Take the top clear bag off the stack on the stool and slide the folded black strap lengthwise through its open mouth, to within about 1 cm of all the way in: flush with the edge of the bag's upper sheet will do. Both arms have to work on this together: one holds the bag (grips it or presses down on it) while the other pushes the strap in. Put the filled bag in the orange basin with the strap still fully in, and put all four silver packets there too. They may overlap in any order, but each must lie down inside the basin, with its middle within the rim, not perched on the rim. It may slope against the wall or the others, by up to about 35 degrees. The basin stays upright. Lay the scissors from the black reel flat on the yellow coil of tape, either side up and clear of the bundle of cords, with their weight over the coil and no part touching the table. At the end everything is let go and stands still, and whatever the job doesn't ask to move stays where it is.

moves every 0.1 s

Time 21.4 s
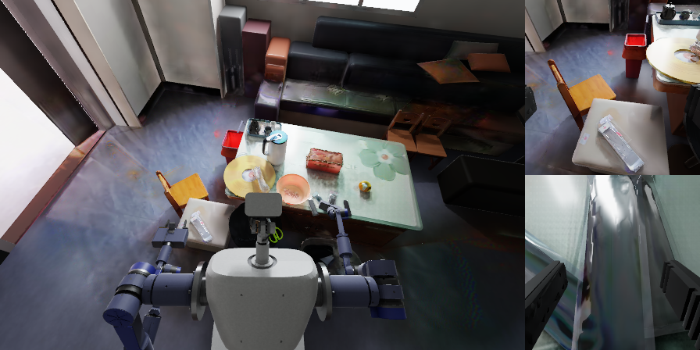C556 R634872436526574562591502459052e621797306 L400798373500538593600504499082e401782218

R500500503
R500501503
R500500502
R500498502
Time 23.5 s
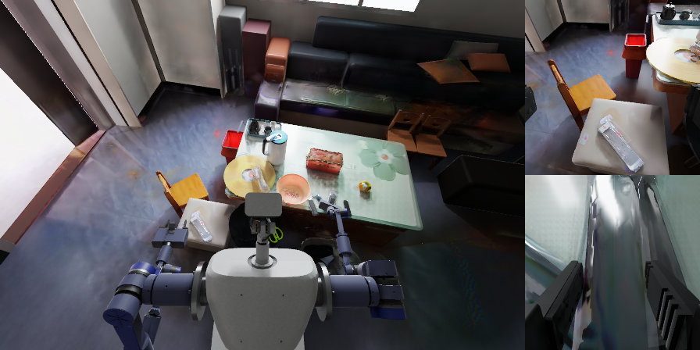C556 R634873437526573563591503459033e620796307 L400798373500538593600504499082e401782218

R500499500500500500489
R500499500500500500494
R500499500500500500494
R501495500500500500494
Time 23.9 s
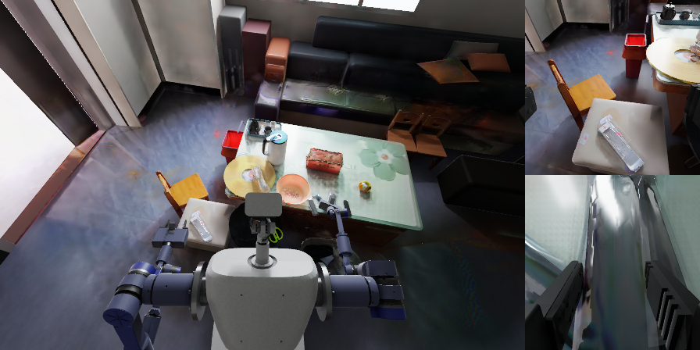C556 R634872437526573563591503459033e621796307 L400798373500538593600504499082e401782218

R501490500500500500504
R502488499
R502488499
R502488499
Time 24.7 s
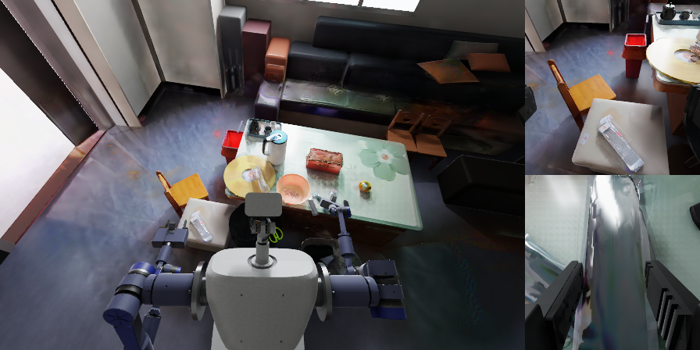C556 R635866437526574562591503458033e622796306 L400798373500538593600504499082e401782218

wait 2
R486493505499497500500e498499505
R452477515496489501500e496494516
R417458521493480502500e494488529
R400446519492474501500e492484535
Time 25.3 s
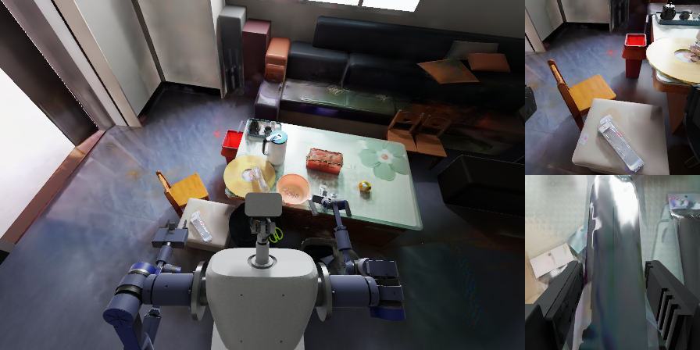C556 R611854442512579559598501479033e621794313 L400798373500538593600504499082e401782218

R408449509493474500500e493484532
R439464502496482499500e496489521
R476485500499493499500e498495509
R496497501
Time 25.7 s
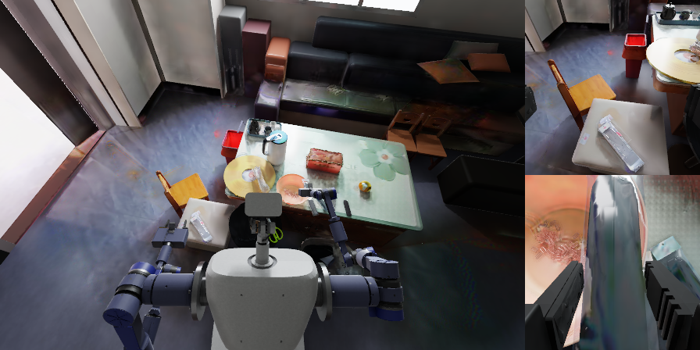C556 R589841444500582557600500500033e619790321 L400798373500538593600504499082e401782218

hold
hold
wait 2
R496503501499499501500e498499502
R487514505498497501500e493497507
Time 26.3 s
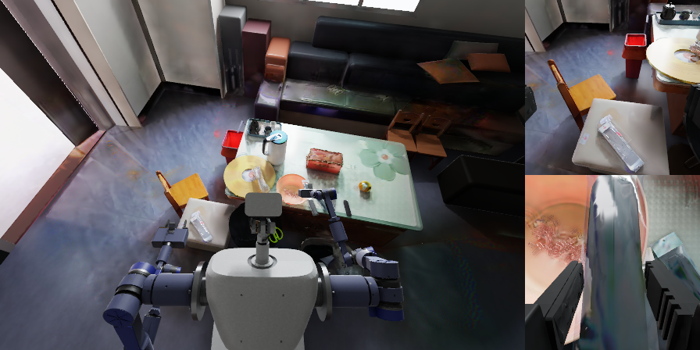C556 R589844444500583556600500501033e619789322 L400798373500538593600504499082e401782218

R475526508498494501500e487493513
R465534509497491501500e483491517
R462538508497490500500e479488520
R462536506498490500500e479487520
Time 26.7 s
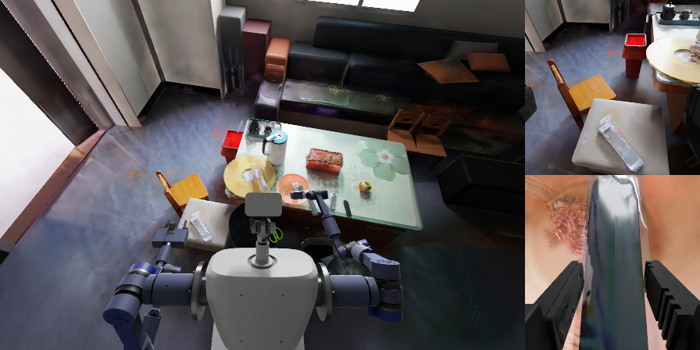C556 R575859448492585552599501514033e612785329 L400798373500538593600504499082e401782218

R466532502498491500500e481487518
R474524501498494500500e484488515
R484514500499496499500e489492509
R494504500e496497503
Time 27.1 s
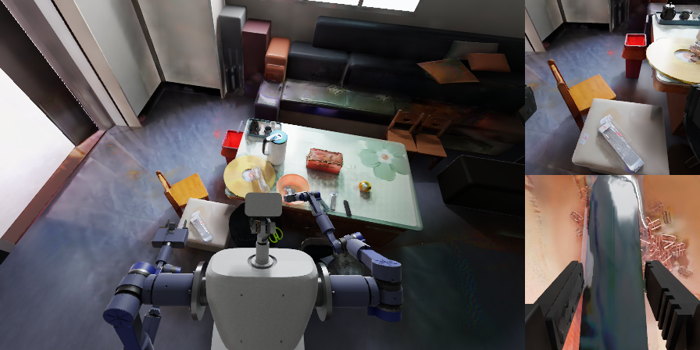C556 R566868448489586549598500522033e606781334 L400798373500538593600504499082e401782218

hold
hold
hold
hold
R500500500500500500526
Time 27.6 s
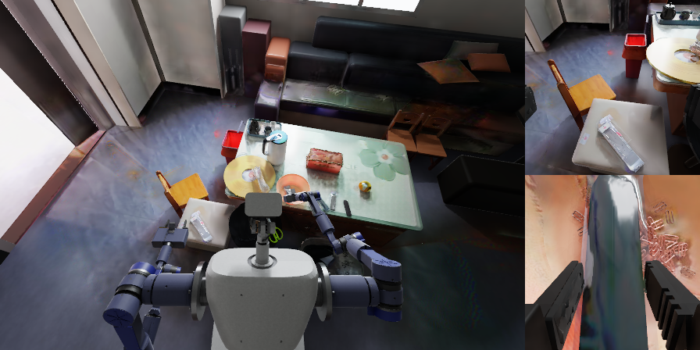C556 R566868448489586549598500522038e606781334 L400798373500538593600504499082e401782218

R500500500500500500526
R500500500500500500516
hold
hold
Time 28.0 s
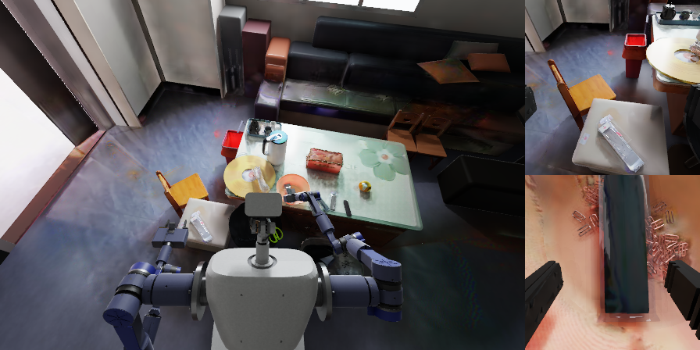C556 R566868448489586549598500522058e607781334 L400798373500538593600504499082e401782218

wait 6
R503499501e502501499
R512494501501502501500e510504495
R522487501503503502500e521509489
R532483498503503501500e530511484
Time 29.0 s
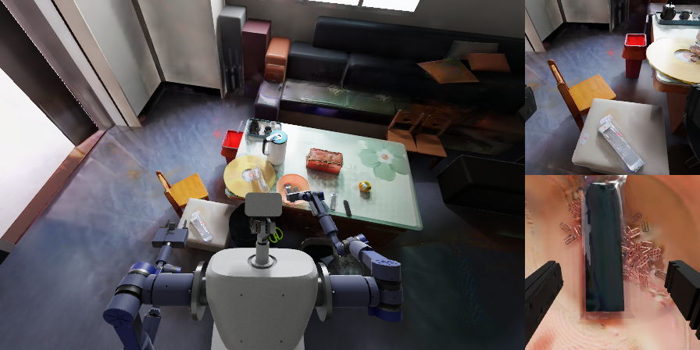C556 R572863449488584552598501520058e612783331 L400798373500538593600504499082e401782218

R536478494504503501500e535511481
R536473490504502501500e539511477
R534471484504500501500e540509475
R528471480504499500500e540506474
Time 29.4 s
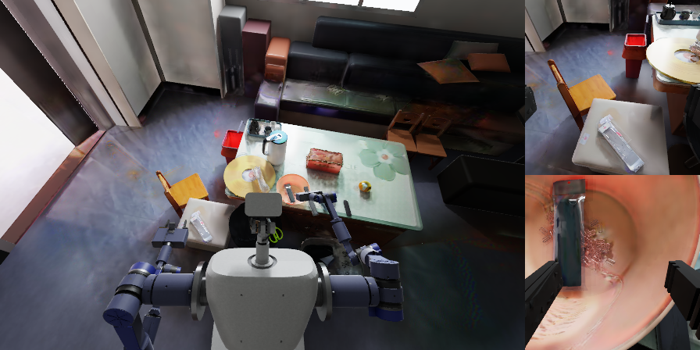C556 R586851444488581558598501518058e627787321 L400798373500538593600504499082e401782218

R522474477503499500500e537504476
R516476477502498500500e531501479
R511483480502498500500e524500483
R506490488e514500490
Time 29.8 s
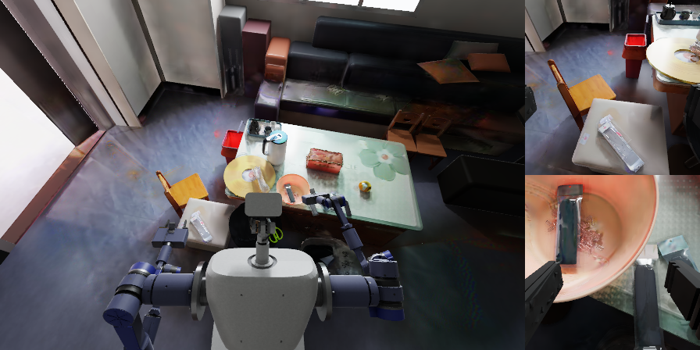C556 R591842436487579560598501521058e639788313 L400798373500538593600504499082e401782218

R502497495e505500497
hold
hold
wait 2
R504508498e503500497
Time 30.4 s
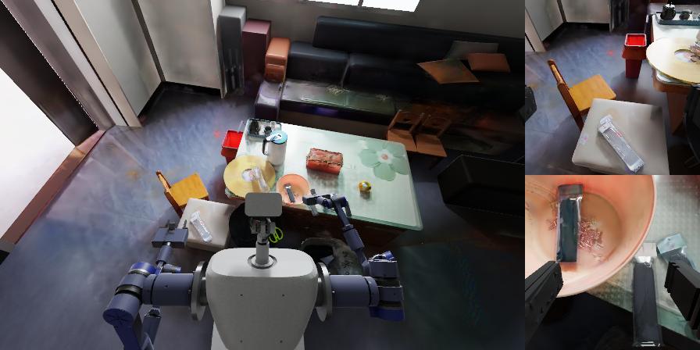C556 R592842435486578561598501521058e641788312 L400798373500538593600504499082e401782218

R512527495502499500500e508503488
R523547489503499501500e512505477
R532556483503500501500e514505472
R534551481504501500500e514504474
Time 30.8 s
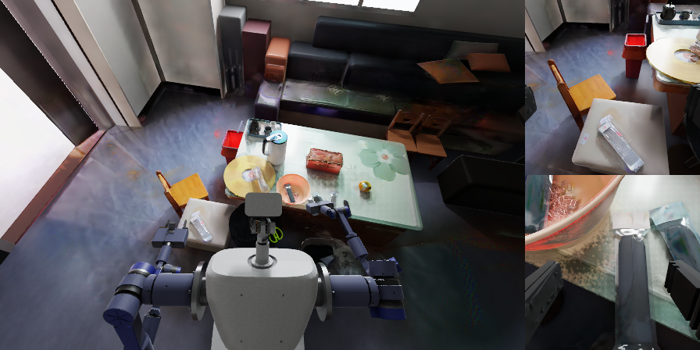C556 R601860430485575564598501521058e645790304 L400798373500538593600504499082e401782218

R525534485503501500500e510502482
R511513493e504501493
R502502499
hold
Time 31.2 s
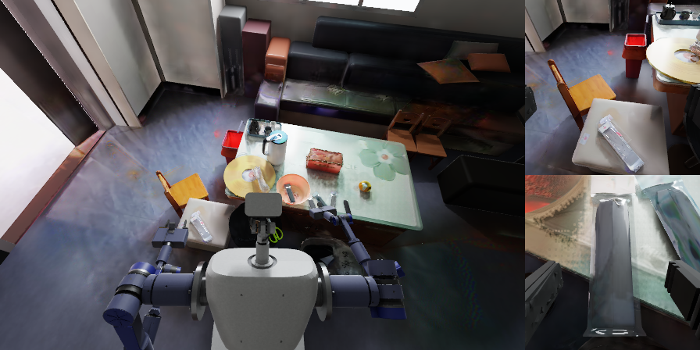C556 R606867427486575565598501521058e647790300 L400798373500538593600504499082e401782218

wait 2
R499504501
R499508501
R499508502
R498507502
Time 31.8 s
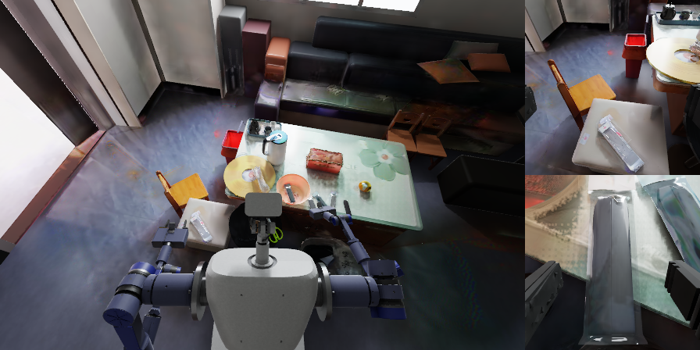C556 R606869427486574565598500520058e646791301 L400798373500538593600504499082e401782218

R498507502
R499507501
R499505501
R499504501
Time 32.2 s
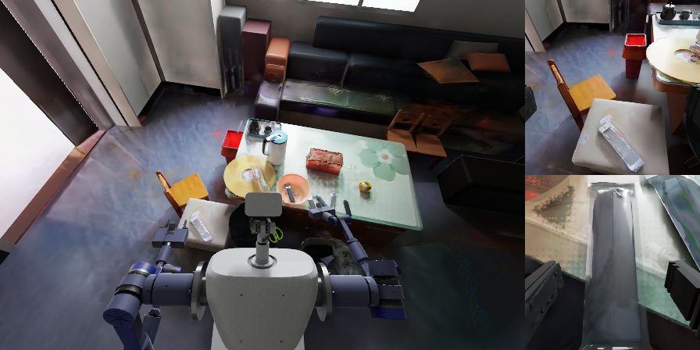C556 R606872428486574565598500520058e644791302 L400798373500538593600504499082e401782218

R499504501
R499504501
R499504501
R499504501
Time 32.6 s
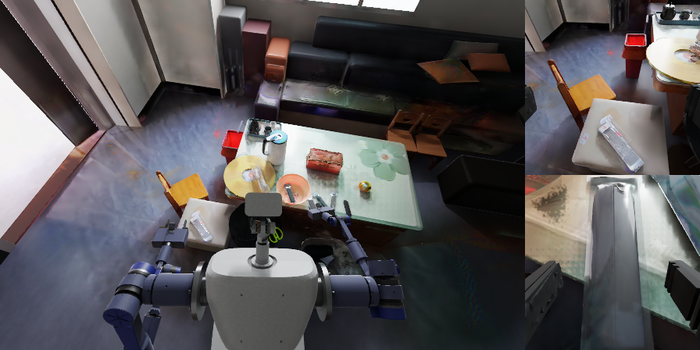C556 R605873428486574565598500520058e643791302 L400798373500538593600504499082e401782218

R499504501
R499502501
R499502501
R500503501
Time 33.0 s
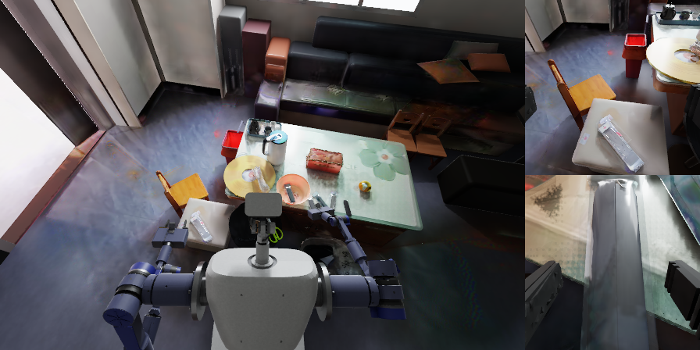C556 R605874429486574565598500520058e642791303 L400798373500538593600504499082e401782218

R499504501
R499503501
R499503500
R499504501
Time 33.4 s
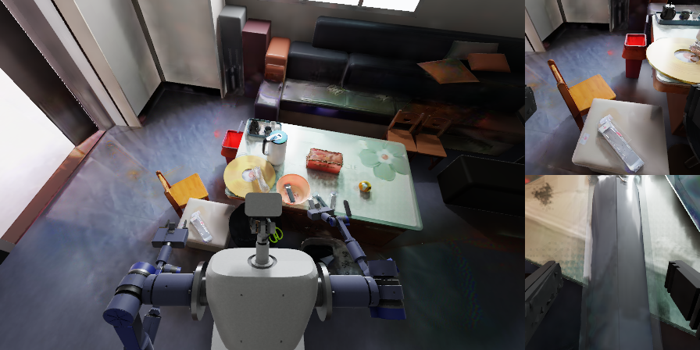C556 R605876429486574565598500520058e642791303 L400798373500538593600504499082e401782218

R499503501
hold
hold
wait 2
R500500500500500500494
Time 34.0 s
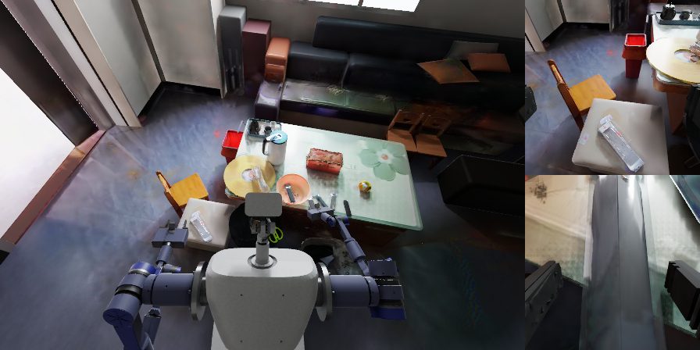C556 R605876429486574565598500521056e641791304 L400798373500538593600504499082e401782218

R500500500500500500494
R500500500500500500489
R500500500500500500489
R500500500500500500489
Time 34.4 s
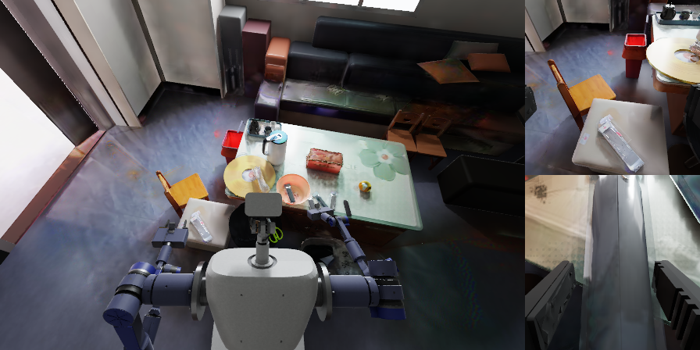C556 R605876429486574565598500521041e641791304 L400798373500538593600504499082e401782218

R500500500500500500489
R500500500500500500489
R500500500500500500489
R500500500500500500489
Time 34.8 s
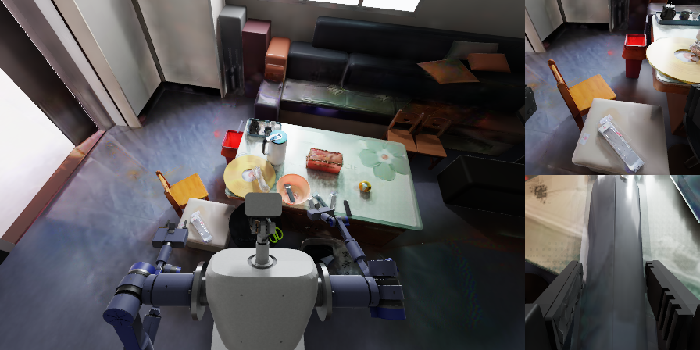C556 R605876429486574565598500521033e641791304 L400798373500538593600504499082e401782218

R500500500500500500494
R500500500500500500494
R503496499500500500494
R506491499500500500504
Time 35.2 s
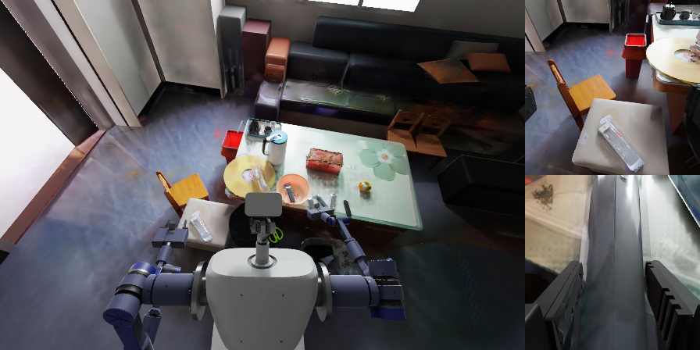C556 R605875429486574566598500521033e642791304 L400798373500538593600504499082e401782218

R507489499
R508489499
R508489499
R508489499
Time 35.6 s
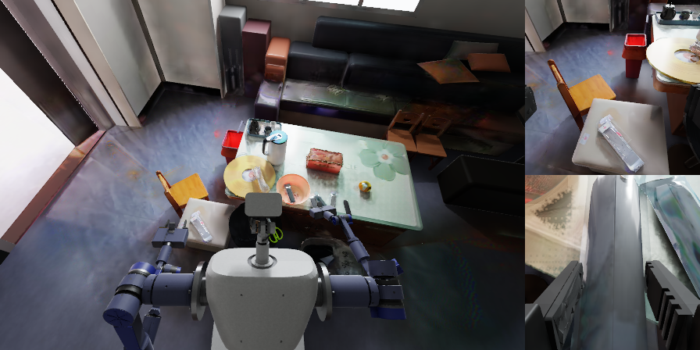C556 R608870429486574566598500521033e646790302 L400798373500538593600504499082e401782218

R507489498
R507489498
R507490498
R508489499
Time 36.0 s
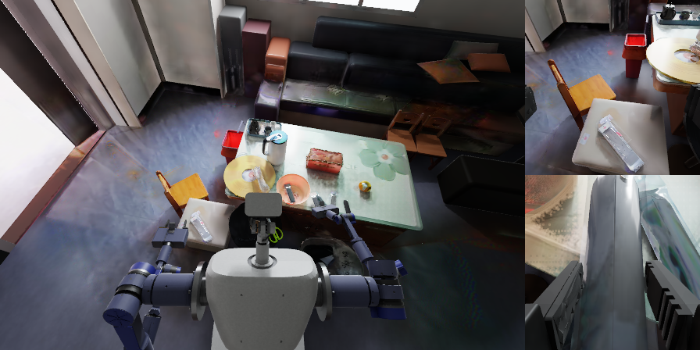C556 R611866428486574566598500521033e650788301 L400798373500538593600504499082e401782218

R508489499
R508489499
R507489499
R507489499
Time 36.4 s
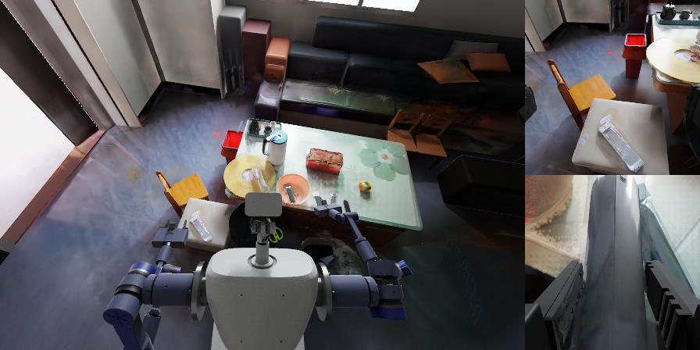C556 R613861428486574566598500521033e653787300 L400798373500538593600504499082e401782218

R508489498
R508489498
R507489499
R507489499
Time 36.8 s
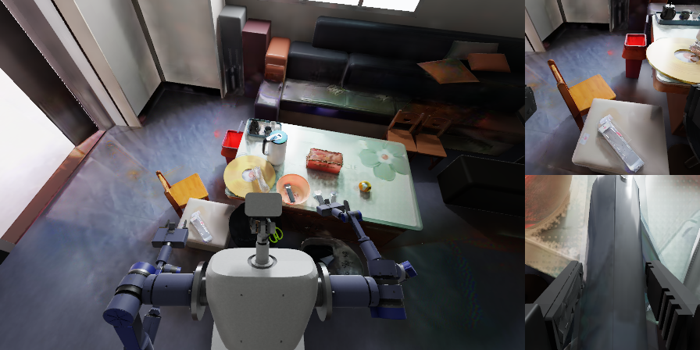C556 R616857428486574566598500521033e657785299 L400798373500538593600504499082e401782218

R507489499
R508489499
R508489499
R508489498
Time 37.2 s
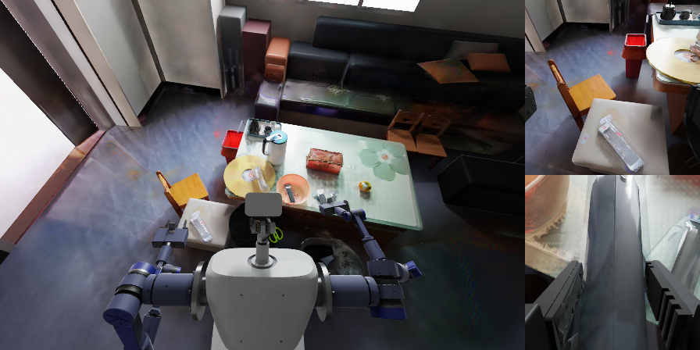C556 R619851427486574566598500521033e660783298 L400798373500538593600504499082e401782218

R504494499
hold
hold
hold
R493501505499501500500e491504505
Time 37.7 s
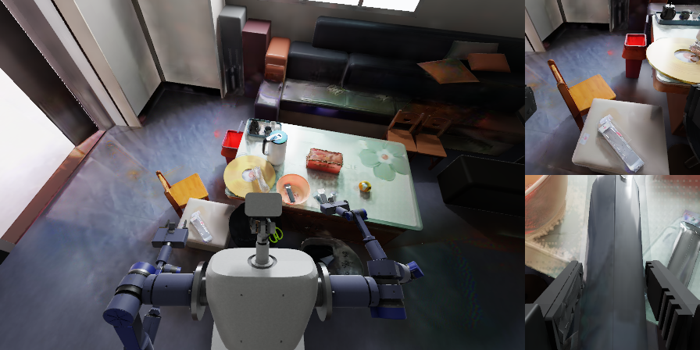C556 R620851427486574566598500521033e659783300 L400798373500538593600504499082e401782218

R472500518497504500500e469513520
R445494532495506500500e443518538
R425483539494507500500e424515550
R417471538495507500500e418505552
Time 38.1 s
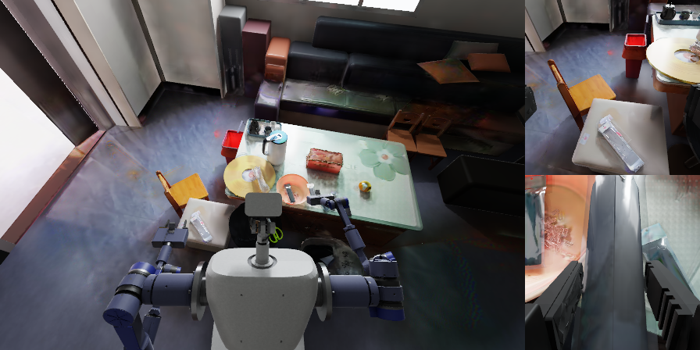C556 R597847440492579560599501511033e638788314 L400798373500538593600504499082e401782218

R424467530496506500500e426496544
R449474518497503500500e451493529
R479488507e480496512
R497497502
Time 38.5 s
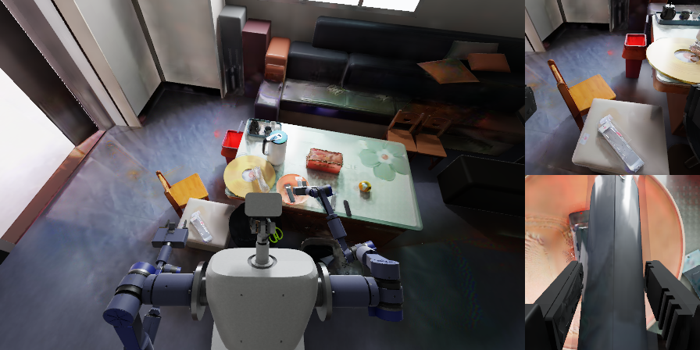C556 R579838447494581558600502507033e620787325 L400798373500538593600504499082e401782218

hold
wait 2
R500506503500502500500e495500502
R500522508498504500500e485498506
R497539512496506500500e475495512
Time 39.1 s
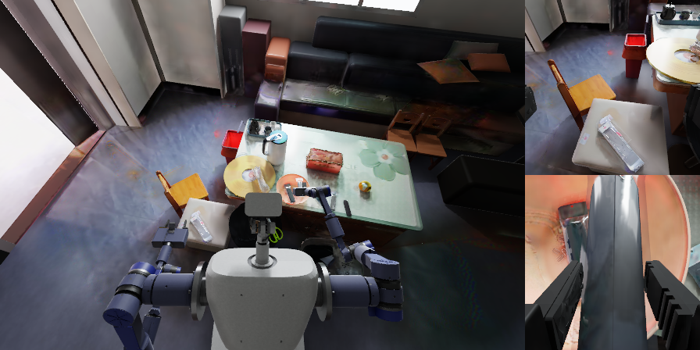C556 R580846448497583556600501503033e616786327 L400798373500538593600504499082e401782218

R492550510496507500500e468492515
R486552503495506500500e467491514
R484545496495504500500e471491512
R487527496497502500500e482494507
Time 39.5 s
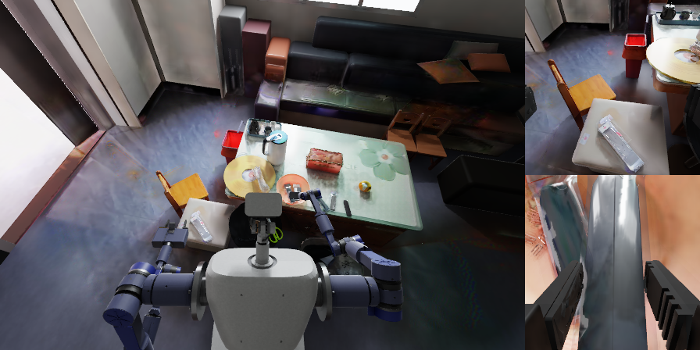C556 R575866449502587550600501495033e604783332 L400798373500538593600504499082e401782218

R494510498e493497503
hold
hold
hold
hold
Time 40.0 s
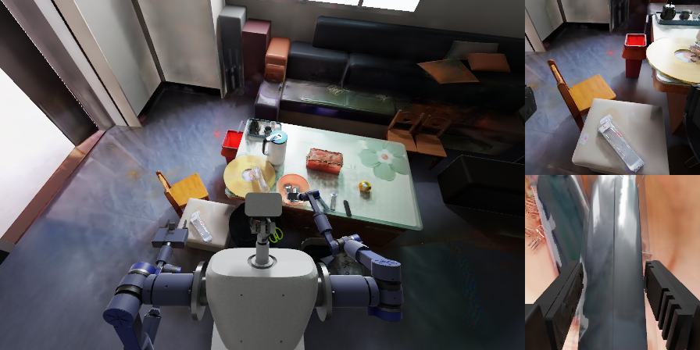C556 R574867448502587549600501495033e603782333 L400798373500538593600504499082e401782218

R500500500500500500520
R500500500500500500520
R500500500500500500511
hold
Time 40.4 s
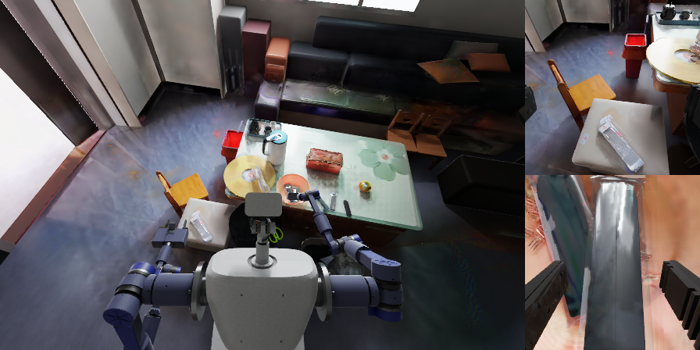C556 R574867448502587549600501495052e603782333 L400798373500538593600504499082e401782218

hold
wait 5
R504496501e504501499
R514486503501499501500e513504496
R525472505502497501500e525507492
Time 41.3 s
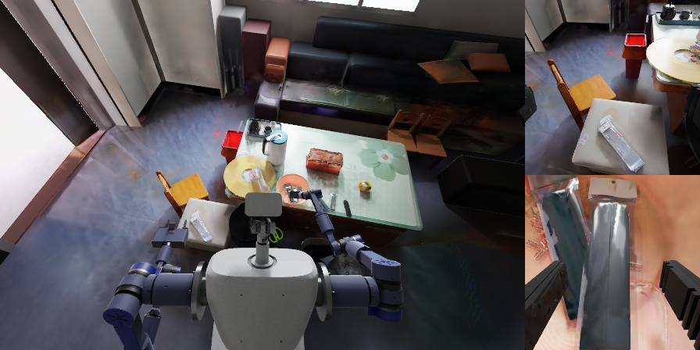C556 R578862450500586551600502496052e607783332 L400798373500538593600504499082e401782218

R532462502502496501500e534508489
R531455498503494501500e539508486
R527452493503491501500e540507485
R521455488503490500500e537505485
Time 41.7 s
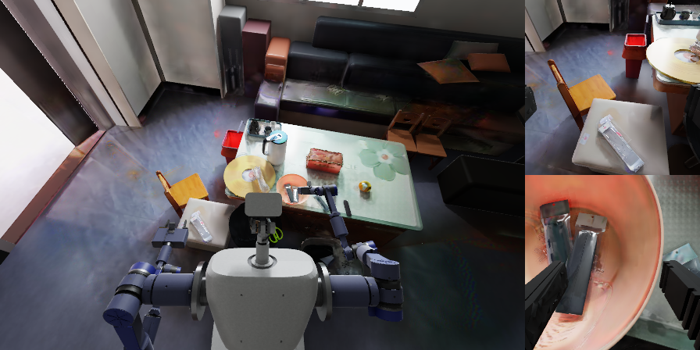C556 R589842449493584554600503507052e621786327 L400798373500538593600504499082e401782218

R514464486503491500500e530503487
R508478489502494499500e519501492
R503493495e507500497
hold
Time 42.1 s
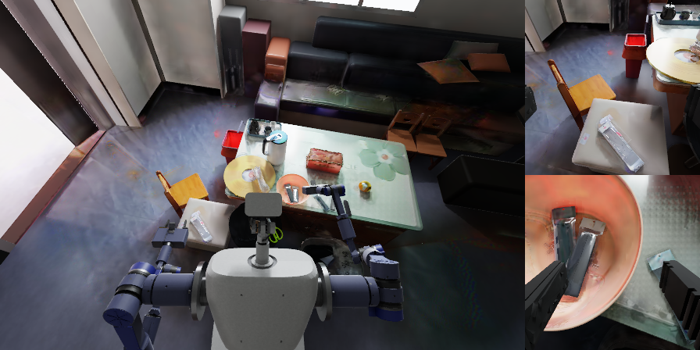C556 R592834445490582556599502514052e629786323 L400798373500538593600504499082e401782218

hold
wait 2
R500502500499499501500e501500500
R501508498499496501500e504500499
R503516495499493501500e508500496
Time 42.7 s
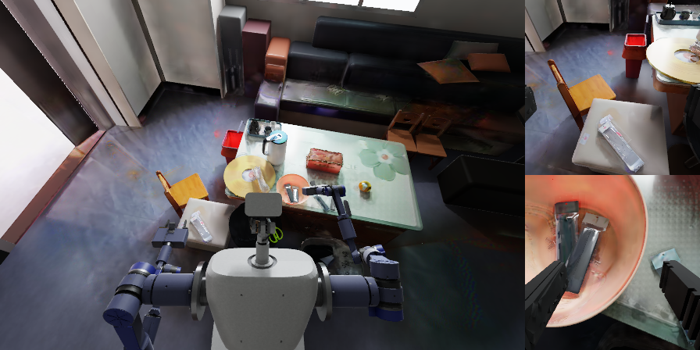C556 R592837444487583554598503519052e630786323 L400798373500538593600504499082e401782218

R505522493499490501500e511500495
R508527492499489502500e513500494
R513529492499489503500e515500493
R518529492500489503500e517499492
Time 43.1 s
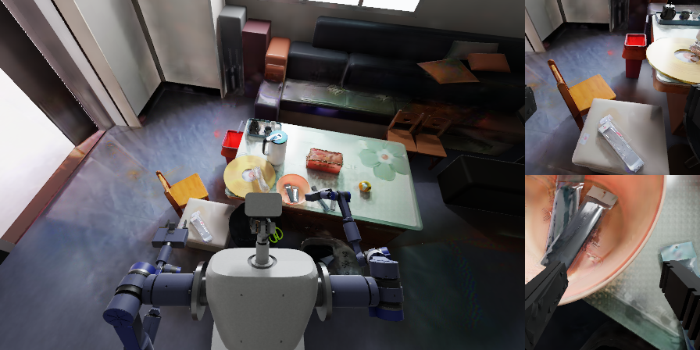C556 R595848441475583550593506536052e635786320 L400798373500538593600504499082e401782218

R523528493502490503500e518499490
R528526494504492503500e519499489
R534524495505494503500e519498489
R538521496505496501500e517498490
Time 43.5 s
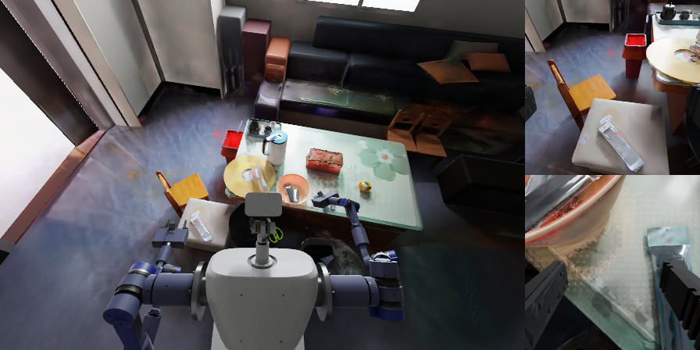C556 R608859439466578552588506548052e643786316 L400798373500538593600504499082e401782218

R540518497505498500500e515498491
R538515498505499500500e514497492
R535512498505500499500e512497494
R528509499504501499500e509498495
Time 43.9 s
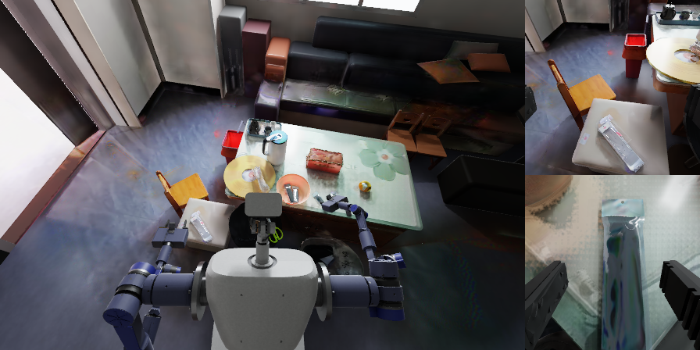C556 R623864438466574558587501550052e648785313 L400798373500538593600504499082e401782218

R517505499e505499498
R506502500e501500499
hold
hold
